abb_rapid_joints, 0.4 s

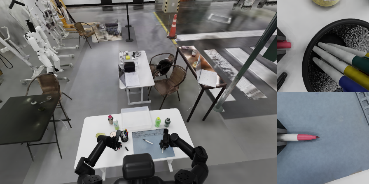R joints -47 -47 69 -77 -135 40 -63, 417 -258 17, 0 0 -100, -28 -96 0, 15. L joints -34 32 -39 -83 74 73 28, 457 187 19, 22 -16 -96, -34 -94 7, 17. Camera -85 -9 1349, 70 -2 -71, -4 -100 -2
T_ROB_R: MoveAbsJ [-46.8,-46.9,69.0,-77.3,-134.7,40.3,-62.9], vmax, fine, tool0;
T_ROB_R: g_MoveTo 14.5;
T_ROB_L: MoveAbsJ [-33.9,32.1,-39.5,-82.9,73.5,73.1,28.2], vmax, fine, tool0;
T_ROB_L: g_MoveTo 17.2;

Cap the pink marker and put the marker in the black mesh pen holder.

T_ROB_R: MoveAbsJ [-46.8,-47.1,69.0,-77.4,-134.6,40.3,-62.7], vmax, fine, tool0;
T_ROB_R: g_MoveTo 0.0;
T_ROB_L: MoveAbsJ [-34.2,31.8,-39.5,-82.3,73.5,73.6,28.3], vmax, fine, tool0;
T_ROB_L: g_MoveTo 0.0;
